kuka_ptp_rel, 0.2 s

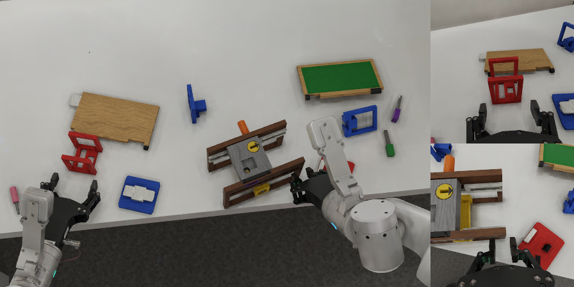R joints 47 37 -77 -90 87 25 -40, 528 -107 60, 63 19 -75, 26 -97 -2, 21. L joints -30 47 68 -62 -65 -21 -2, 569 299 36, 90 -29 -34, -30 -95 0, 65. Camera 193 89 1060, 38 -5 -92, -12 -99 0

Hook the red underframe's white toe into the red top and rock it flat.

R: GRIP(21.6)
L: PTP_REL {A1 -0.03, A2 0.01, A3 -0.02, A4 0.20, A5 -0.04, A6 -0.01, A7 -0.20}
L: GRIP(65.5)
